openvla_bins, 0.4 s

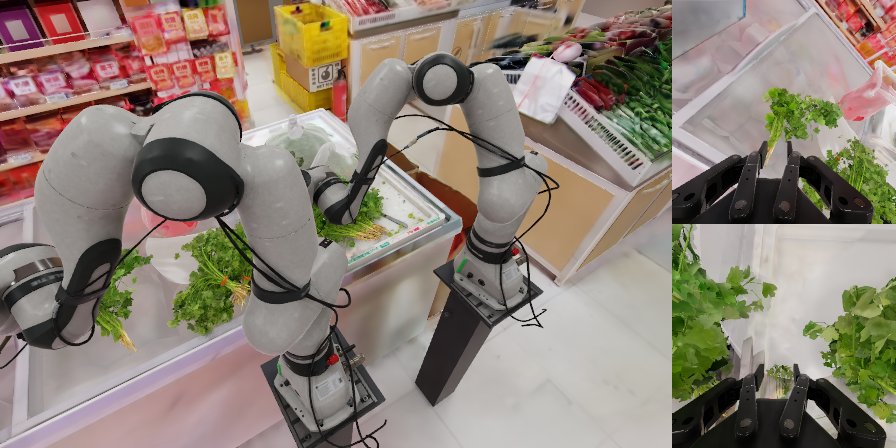R -139 89 1189, -12 57 82, 82 -41 41, 50. L -623 207 844, -17 25 95, 40 -87 30, 34. Camera 941, 0 -70 -71

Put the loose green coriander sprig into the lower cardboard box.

124 119 129 140 125 136 141 128 128 128 128 128 128 99
